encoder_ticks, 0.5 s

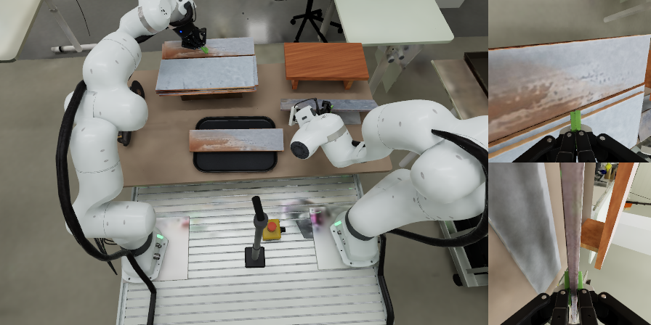R joints 34 -19 -3 -163 -94 123 40, 436 -356 99, 74 -53 -42, 47 -4 88, 10. L joints -2 35 -12 -67 -24 109 -2, 719 139 176, -2 -50 -86, -2 -86 50, 0. Camera -229 18 1069, 42 -1 -91, -6 -100 -2
2438,1833,2016,191,984,3443,2503,10,2029,2446,1908,1285,1774,3283,2030,0

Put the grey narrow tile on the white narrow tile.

2425,1905,1999,222,951,3459,2530,0,2029,2447,1908,1285,1774,3283,2030,0
